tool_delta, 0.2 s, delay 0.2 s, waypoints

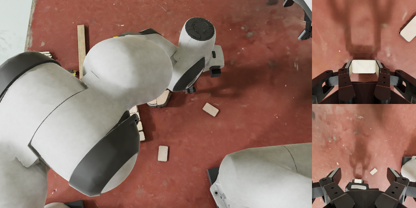R 323 609 401, 1 100 -2, 23 -2 -97, 85. L 100 934 379, 0 100 1, 10 1 -100, 44. Camera 966, 0 95 31, 100 0 0

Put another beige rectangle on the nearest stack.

R501500500499500500500 L477527430499500467460
